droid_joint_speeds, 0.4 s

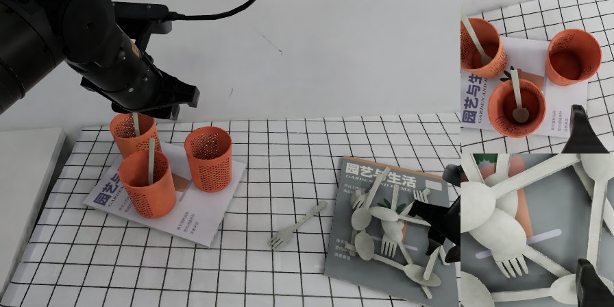R joints -3 90 -45 -1 49 37, 249 -301 55, 0 -1 -100, -61 -79 1, 20. L joints -30 90 -93 7 66 -14, 365 130 278, 50 -14 -85, -27 -96 -1, 27. Camera 2 24 580, 67 3 -74, 0 -100 -4

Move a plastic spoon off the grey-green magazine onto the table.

[-0.01, 0.00, 0.00, 0.00, 0.00, -0.01, 0.79, 0.00, 0.00, 0.00, 0.00, 0.00, 0.00, 0.72]
